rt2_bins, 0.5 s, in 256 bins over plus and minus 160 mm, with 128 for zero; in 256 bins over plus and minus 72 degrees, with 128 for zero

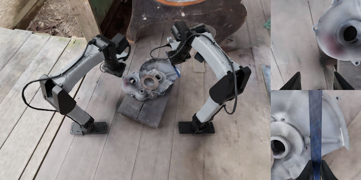R 306 -173 222, 16 8 -98, 34 -94 -2, 12. L 238 135 219, 16 -7 -98, -43 -90 0, 41. Camera -198 40 850, 47 0 -88, 0 -100 0

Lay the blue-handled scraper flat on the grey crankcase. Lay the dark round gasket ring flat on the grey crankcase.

0 147 190 118 128 128 133 235 137 177 129 128 129 136 145
